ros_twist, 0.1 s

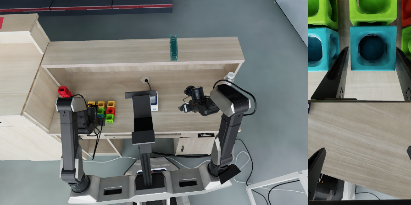R 326 -256 140, 54 18 -82, 22 -97 -6, 106. L 346 289 23, 56 -5 -83, -10 -99 0, 52. Camera -190 -30 1108, 50 -3 -87, -10 -99 -2

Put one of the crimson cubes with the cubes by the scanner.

right_twist: {linear: {x: 0.000, y: 0.000, z: 0.000}, angular: {x: 0.00, y: 0.00, z: 0.00}}
right_gripper: {position: 0.106}
left_twist: {linear: {x: -0.003, y: 0.037, z: 0.176}, angular: {x: 0.01, y: 0.07, z: 0.00}}
left_gripper: {position: 0.059}
